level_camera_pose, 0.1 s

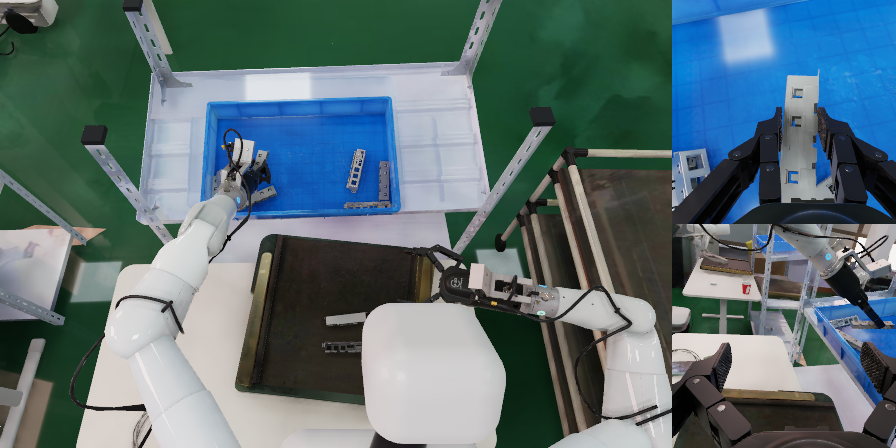R 125 824 332, -97 9 23, 21 -18 96, 99. L -223 966 727, 10 57 82, 99 6 -16, 29. Camera 1363, -1 88 48, 100 1 0
R531706333403509523521482596099 L444741432510557582599506484029

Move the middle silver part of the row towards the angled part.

L451741431505556583599506490000
